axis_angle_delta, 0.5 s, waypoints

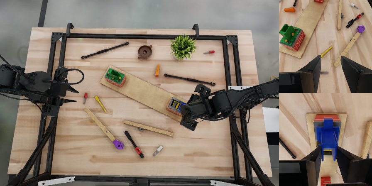R -44 -193 115, 13 24 -96, -90 43 -1, 23. L -21 281 188, -8 -65 -75, -99 11 0, 33. Camera -170 12 913, 23 1 -97, 2 -100 0

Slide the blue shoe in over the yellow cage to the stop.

right position: 0.3 0.3 -1.0; rotation: 0.64 -0.58 -0.51 0.5; gripper: 0.0
left position: 0.0 0.0 0.0; gripper: 3.3
